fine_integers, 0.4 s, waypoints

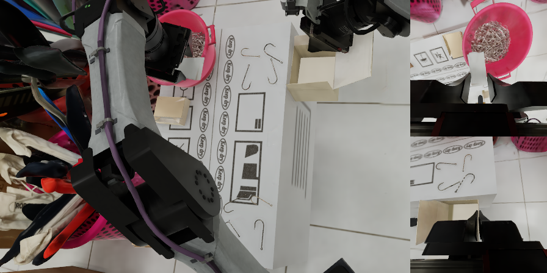R 366 -106 -28, 59 62 -51, 67 -73 -12, 2. L 457 92 110, 35 19 -92, 53 -85 2, 41. Camera 0 5 697, 46 20 -86, -55 -70 -46
36565,-10554,-2754,-22618,-7966,-12105,184,45721,9230,10996,-28743,-8275,-6087,4106

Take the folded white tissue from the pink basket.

36643,-10445,-2577,-22528,-8040,-12177,26,41954,8526,14334,-30563,-2751,-7729,0
